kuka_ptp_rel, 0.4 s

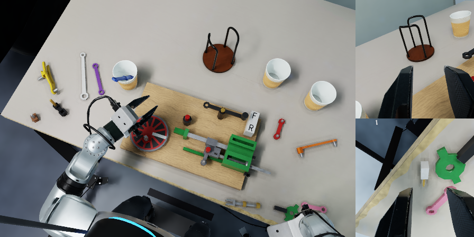R joints -18 -99 29 2 -20 -35 55, 214 -322 65, 11 -10 -99, 74 68 1, 29. L joints 0 28 5 -36 -12 23 -18, 314 148 160, 92 -38 -8, -39 -89 -25, 28. Camera 61 -52 944, 30 14 -94, 43 -90 0

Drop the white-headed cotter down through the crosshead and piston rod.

R: PTP_REL {A1 -1.07, A2 4.89, A3 0.77, A4 3.09, A5 -4.55, A6 -0.87, A7 -0.39}
R: GRIP(21.6)
L: PTP_REL {A1 0.07, A2 -0.05, A3 -0.05, A4 -0.10, A5 0.05, A6 0.01, A7 0.14}
L: GRIP(30.0)
